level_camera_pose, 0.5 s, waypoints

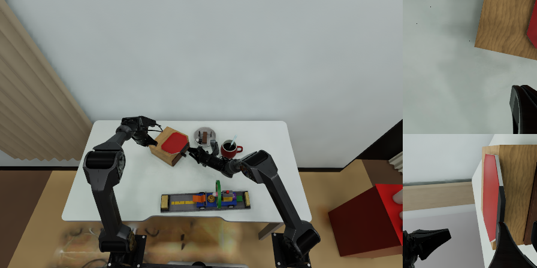R -63 945 543, -80 23 55, 19 97 -13, 26. L -270 878 550, 5 98 21, 92 4 -39, 0. Camera 1065, -1 82 57, 100 1 0
R484736386420523555519597487026 L432720387505598521592504461000

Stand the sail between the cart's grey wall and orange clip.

R483734386419519555516598490025 L431719389505597523592504462000
